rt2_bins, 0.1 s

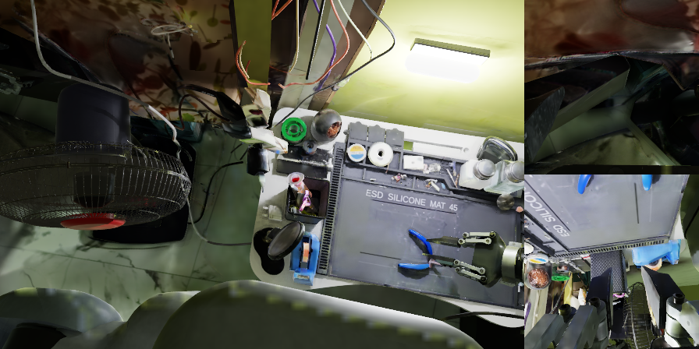R 243 -251 111, 7 77 -64, -99 11 2, 26. L 424 564 161, 50 -30 -82, -51 -86 0, 101. Camera 107 36 974, 23 5 -97, 21 -98 0

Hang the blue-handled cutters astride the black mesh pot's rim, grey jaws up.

0 126 121 125 120 129 125 190 128 128 128 128 128 128 0
